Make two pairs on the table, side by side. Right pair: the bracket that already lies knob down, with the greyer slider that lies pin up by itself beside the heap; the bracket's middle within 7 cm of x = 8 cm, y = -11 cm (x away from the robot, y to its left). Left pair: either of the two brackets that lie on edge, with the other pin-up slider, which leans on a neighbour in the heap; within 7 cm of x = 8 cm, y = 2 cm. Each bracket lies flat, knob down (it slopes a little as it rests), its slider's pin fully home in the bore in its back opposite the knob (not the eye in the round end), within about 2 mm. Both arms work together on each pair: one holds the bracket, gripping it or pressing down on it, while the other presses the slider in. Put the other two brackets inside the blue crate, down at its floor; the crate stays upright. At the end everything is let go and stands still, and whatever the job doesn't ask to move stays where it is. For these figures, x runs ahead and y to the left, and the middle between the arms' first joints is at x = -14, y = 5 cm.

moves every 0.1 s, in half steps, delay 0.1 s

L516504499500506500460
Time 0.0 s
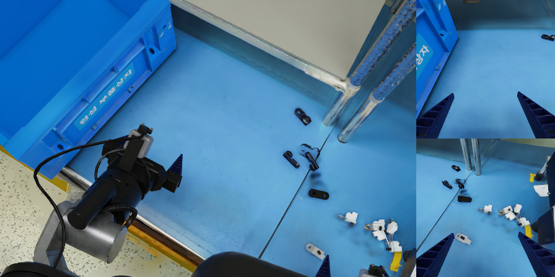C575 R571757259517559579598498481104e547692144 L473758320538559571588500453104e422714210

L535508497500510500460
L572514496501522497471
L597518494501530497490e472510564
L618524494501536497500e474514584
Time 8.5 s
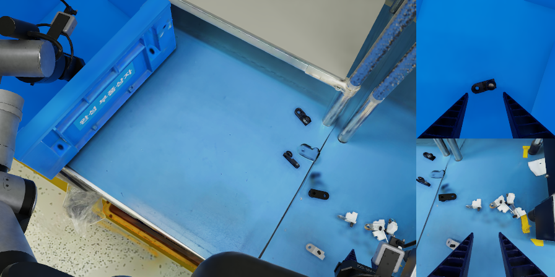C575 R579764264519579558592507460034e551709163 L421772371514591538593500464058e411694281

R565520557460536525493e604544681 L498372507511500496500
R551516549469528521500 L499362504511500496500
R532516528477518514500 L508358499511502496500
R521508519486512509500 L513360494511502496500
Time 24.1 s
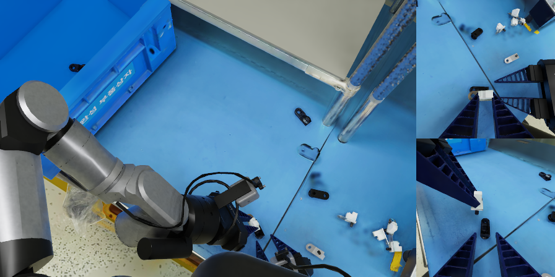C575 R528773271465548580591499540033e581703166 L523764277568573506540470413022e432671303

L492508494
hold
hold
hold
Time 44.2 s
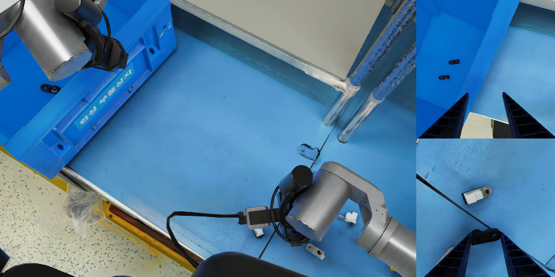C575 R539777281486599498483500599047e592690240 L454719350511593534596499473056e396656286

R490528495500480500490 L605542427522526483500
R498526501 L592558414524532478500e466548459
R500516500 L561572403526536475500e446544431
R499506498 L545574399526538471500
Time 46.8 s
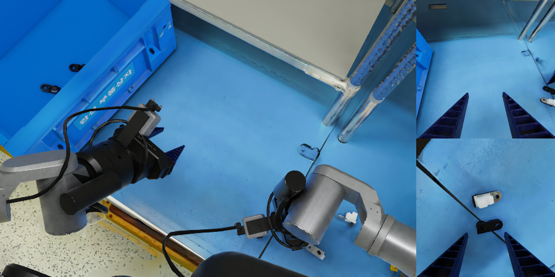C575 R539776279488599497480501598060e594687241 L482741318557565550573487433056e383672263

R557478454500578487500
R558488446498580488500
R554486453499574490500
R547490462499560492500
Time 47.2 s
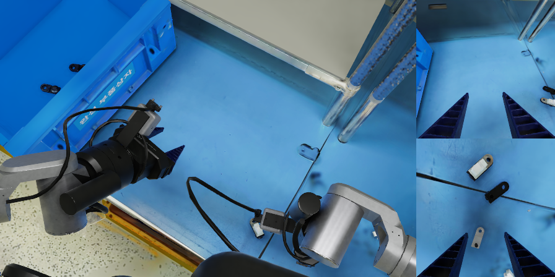C575 R551771270496600501535500594060e600685234 L482741318557565550573487433056e383672263

R537492471499548492500
R523494480498532494500
R515496489501518497500
R508498493502508499500
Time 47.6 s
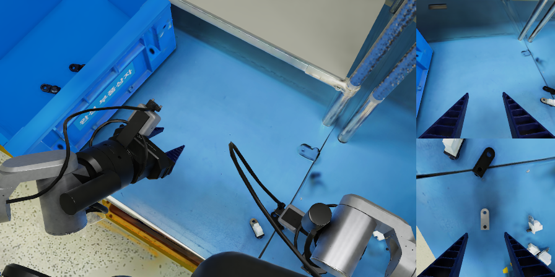C575 R557770265501600501561499579060e603686229 L482741318557565550573487433056e383672263

R503498497
hold
hold
hold
R501500502500502500460
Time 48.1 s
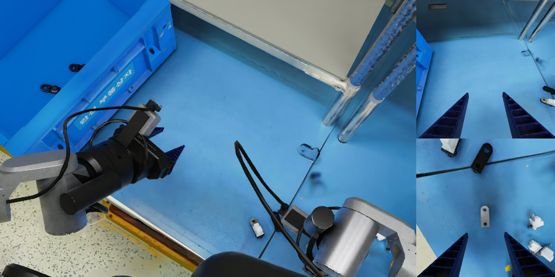C575 R558769264501600501564498577060e604685227 L482741318557565550573487433056e383672263

R501500502500502500460
R500500500500500500473
R500500500500500500492
hold
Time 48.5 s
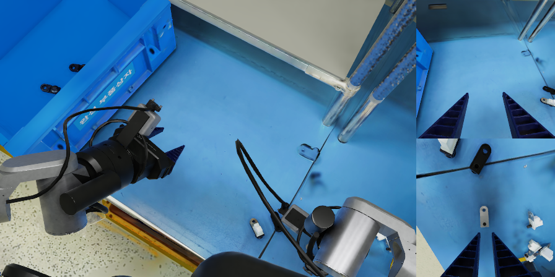C575 R558769264501600501564498577020e604685227 L482741318557565550573487433056e383672263

hold
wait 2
R499518498
R499534496
R498538494
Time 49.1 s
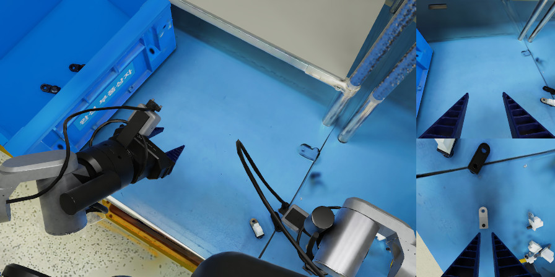C575 R558771264502600502564498577019e604686227 L482741318557565550573487433056e383672263

R499534498
R499520498
R497506499
hold
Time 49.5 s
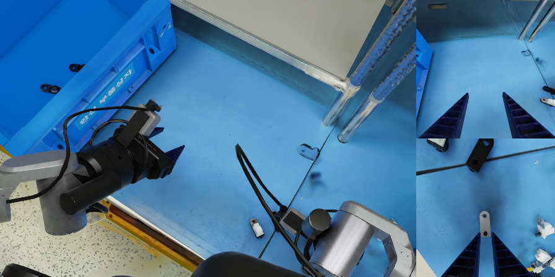C575 R558777263502600501564498576019e603689226 L482741318557565550573487433056e383672263

hold
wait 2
R500500500500500500481 L510500497491500497478
R500500500500500500481 L517498494481500493478
R500500500500500500493 L536494493465498488488
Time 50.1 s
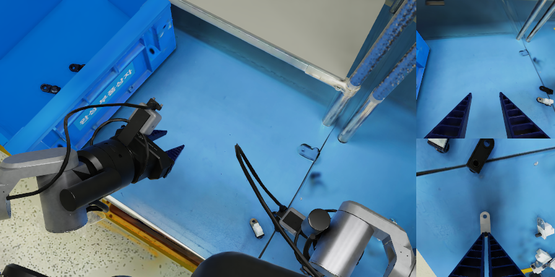C575 R558777263501600501564498577006e602689226 L483741317558566547573482434041e384671265

L551492488449498485500
R500486500 L568488489438496484500
R500470500 L575492486430492485500
R496450508511490496496 L593500476424490491500
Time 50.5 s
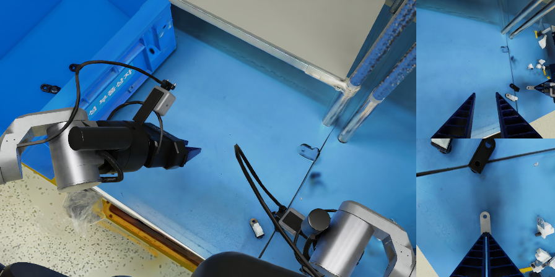C575 R558775263501600501564498577005e603688226 L494740313565574520571450451035e391669277

R492440515521480493496 L602510471420488500500
R480456523537462490496 L604518471428488511500
R475474533550450486496 L600528470435488521500
R465484522550446486496 L583526471447492519500
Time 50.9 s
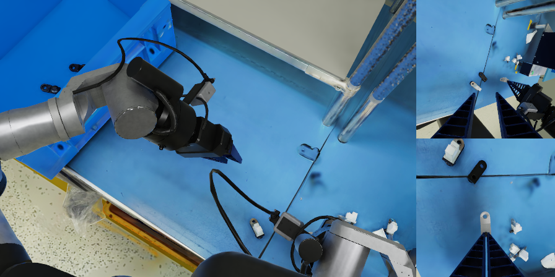C575 R556765269506597525547476585005e605685225 L515743305562576483576436491035e412680291

R465484522550446486496 L566522477457494516500e608532522
R467486521548448487496 L543516488470494512500
R469488521548448485496 L532506494483496506500
R473490521550448484496 L513504500493498504500
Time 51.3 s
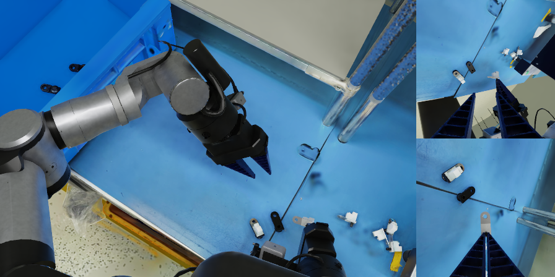C575 R550761277500581558513442581005e606687219 L526746300556575464582444510035e431686296

R476492522550448484496 L505502496
R478494524549448482496
R479492526551450482496e504502461
R481494525551450482496e499508471
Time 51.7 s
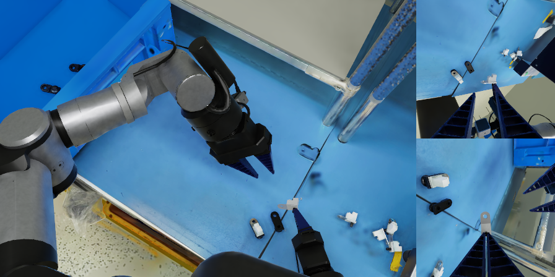C575 R542756284478553582478416549005e609686210 L528747301555575463583446513035e434686297

R484494528551450482496
R485494532549452482496
R483494531547456483496
R486494528539464485496
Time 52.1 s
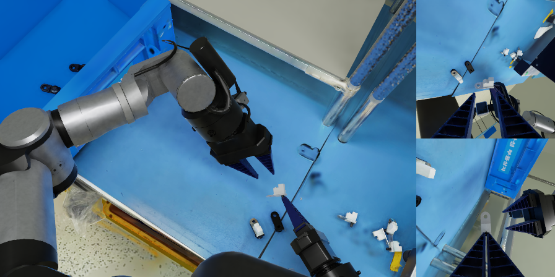C575 R536753290450524583458409501005e608688209 L528747300555575462583446513035e434686297

R488494523532470488496
R495496516523480493496e485514518
R497498511513488496496e489514504
R502500506506496498496
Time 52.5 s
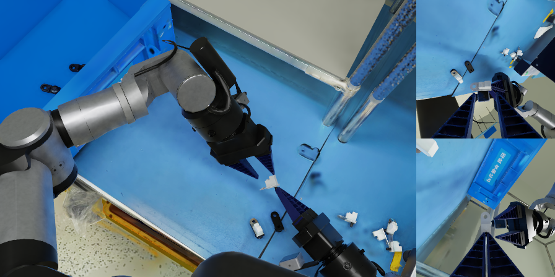C575 R533751294433509573455417468005e604691218 L528747300555575462583446513035e434686297

R501498504
hold
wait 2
L507514496501500497500
L515528489503500495500
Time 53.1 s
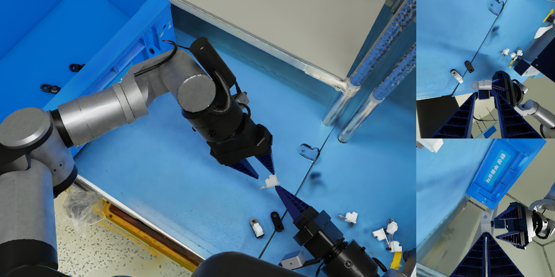C575 R533751295432508573455417466005e603692218 L529747300555575463583445513035e434687297

L516532484
L515528487
L509516495
L501506497
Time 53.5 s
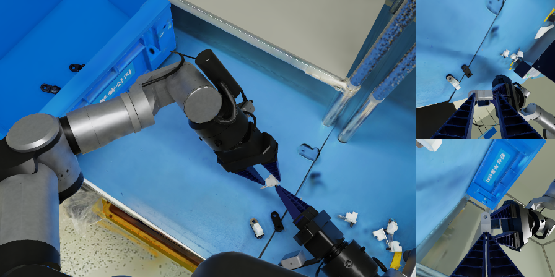C575 R533751295432508573455417466005e603692218 L532752298556574463582444512035e436690295

hold
hold
L498500501500500500465
L498502501500500500465
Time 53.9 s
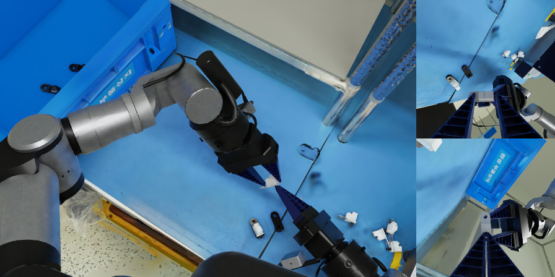C575 R533751295432508573455417466005e603692218 L532752298556574463582444512028e436690295

L498500501500500500479
L498500501500500500479
L498500501500500500479
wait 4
R500500500500500500529
R502500499500500500529
R502500499500500500521
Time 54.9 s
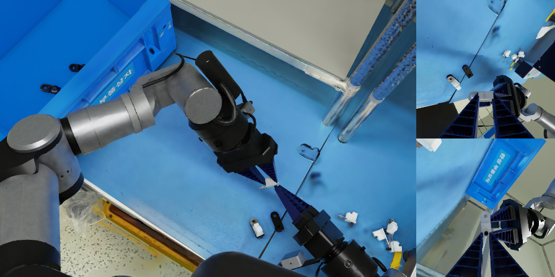C575 R533751295432508573455417466021e603692218 L532753298556574463582444513022e436690295

hold
hold
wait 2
R510500491
R519498479
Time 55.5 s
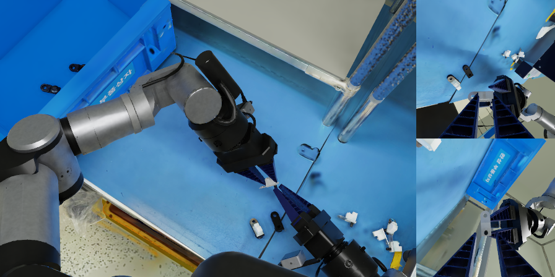C575 R533751295432507573455417466033e603692217 L532753298556574463582444513022e436690295

R522508470485510518500
R520516464472518536500
R510526465460526553500 L503502497507506496490
R503530476454532561500e484532450 L504504492514512491490
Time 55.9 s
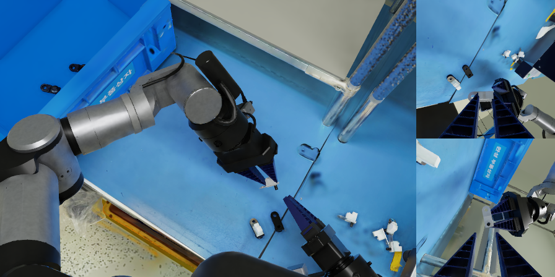C575 R538753289438506578468407482033e604693212 L532753298557574463582443511022e436690295

R493528477454532565500e482530451 L507508481527528485490
R500528479451534564500 L507514475539540479490
R497530478451532564500 L510518465551550475490
R495528478454532565500 L509522462557556473490
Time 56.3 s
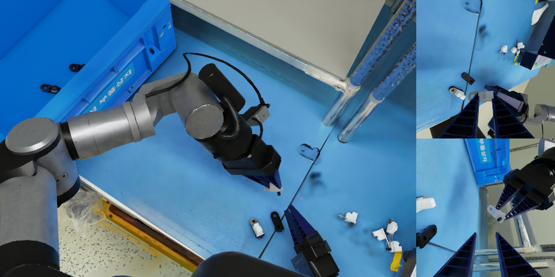C575 R539759285455511589515403519033e601698204 L534754295559575469572434477022e434691294

R495528478453532563500 L509524457558558473490
R493528479451532564500 L508530460559558475490
R497528478451532564500 L509534457557556480490e493526479
R497526478453532563500 L509536462553552481490e495526478
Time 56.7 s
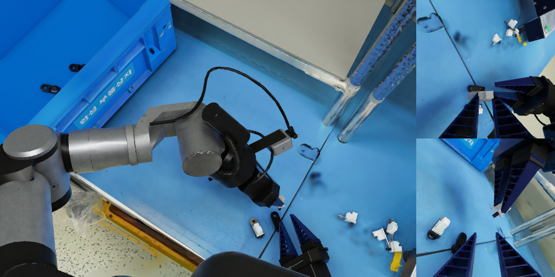C575 R539766280469526592563434540033e601698199 L537759288562575477537447424022e432694292

R498524480456530560500 L509530463541542485490
R496522482460528557500 L504526473534532489490
R498518486466524545500e505492482 L503516478523522493490
R496514489474518536500e503494484 L501514483511514496490
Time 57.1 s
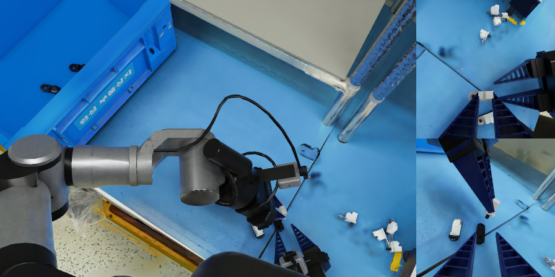C575 R539772276475543587591480536033e602696196 L539765283564575483508471405022e431698289

R498508492483514524500 L499506492506506498490
R501504496490508514500 L497506497
R497500497494502508500 L496504495
L497504497
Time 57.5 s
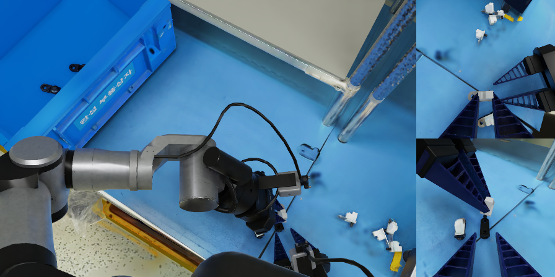C575 R539773275475549584596499529033e603695195 L539766282565575484503476403022e431698288

L497502497
L497502497
L497502497
hold
hold
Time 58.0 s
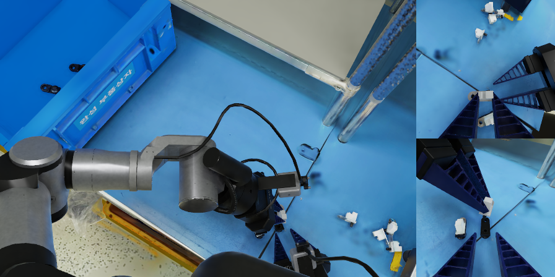C575 R539773275474549583596500530033e603695195 L539766281564575483504475403022e431698288

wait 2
R497510505
R495518510
R492530515502502499500
R493536517
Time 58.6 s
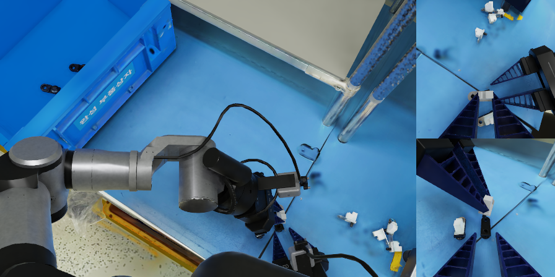C575 R538776276474549583596500529033e602697195 L539766281564575483504475403022e431698288

R495532512
R499522509
R497510505
hold
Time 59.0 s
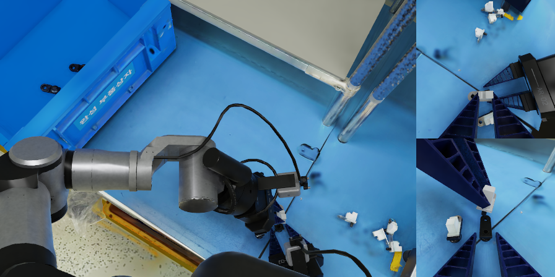C575 R537781278475549584596499529033e599700197 L539766281564575483504475403022e431698288

hold
hold
R498500501501500502467
R498500501500500500467
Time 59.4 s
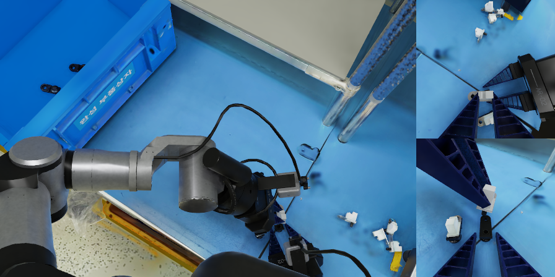C575 R537781279475548584596499529026e599701197 L539766281564575483504475403022e431698288

R500500500500500500481
R500500500498500501483
R500500500500500500483
R502500499500500500483
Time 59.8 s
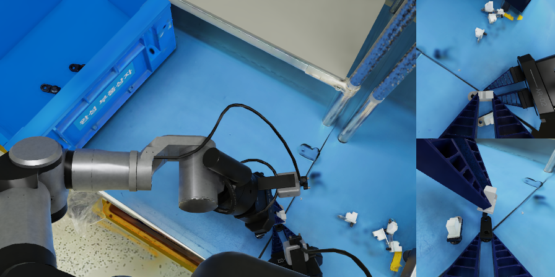C575 R537781279475548584596500529018e599701197 L539766281564575483504475403022e431698288

hold
hold
R502482499
R501466497
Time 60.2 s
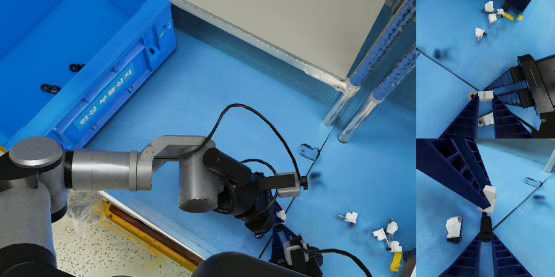C575 R537781278475549584596500529018e599700196 L539766281564575483504475403022e431698288

R534468476502518499490 L506504492
R570482450502534499490 L512506484
R571508441499534498490 L526510462
R561520453501530497490 L536516449
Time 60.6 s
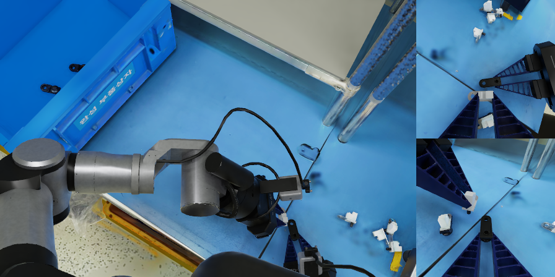C575 R546777272488548587599498514018e600698190 L540767279564575484504476403022e433700287

R534528474502516499490e479512467 L537522450
R510530491e482514485 L531530465
R503516501 L519526486
R499504503 L511520494
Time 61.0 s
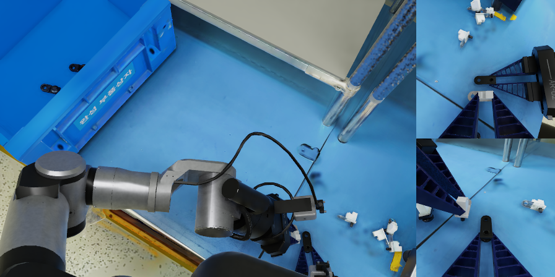C575 R553781268497548588600498504018e597699185 L547772271564575483504475403022e438705284

L507510502
L504502499
hold
hold
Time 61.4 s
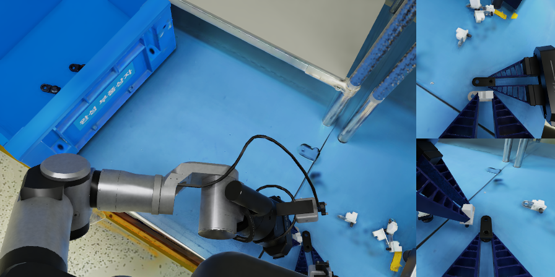C575 R552781268497547588600498504018e597700185 L548773270564575483504475403022e441705283

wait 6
L515502500497502503490
L528504497496504508490
L532504500498504507490
L527504498498502507490
L515508500497500505490
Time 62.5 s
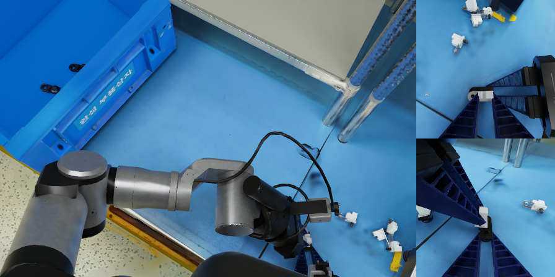C575 R552781268497547588600498504018e597700185 L553774270561577480502473404022e447705284

L506508498
L498510501
L499506496
L499504496
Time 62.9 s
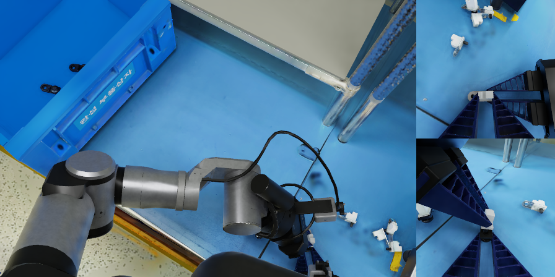C575 R552781268497547588600498504018e597700185 L555775270560577480503472404022e450704284

L499504498
L500504500
L497504499
L499504498
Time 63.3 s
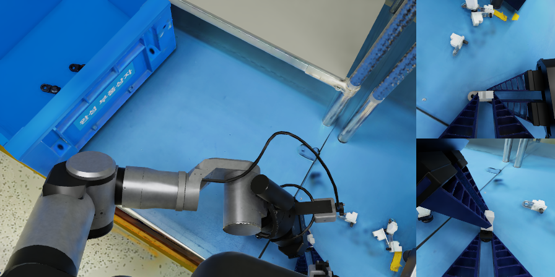C575 R552781268497547588600498504018e597700185 L555776270560578480503472404022e450705283

L501504497
L499504498
L500504500
hold
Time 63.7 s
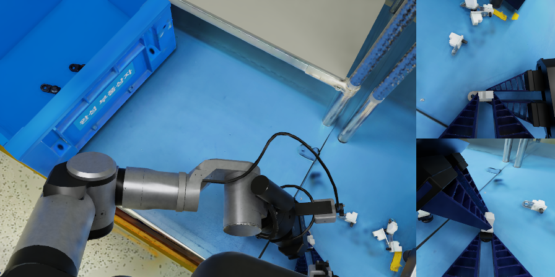C575 R552781268497547588600498504018e597700185 L555776269560578479503472404022e450705283

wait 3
L499504498
L499506498
L497506499501500496490
L497506499501498491490
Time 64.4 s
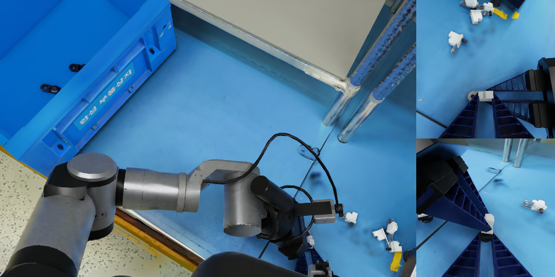C575 R552781268497547588600498504018e597700185 L555777269560577479503472404022e450705283

L496506499501494483490
L495504497500492475490
L495504497501496483490
L497504499
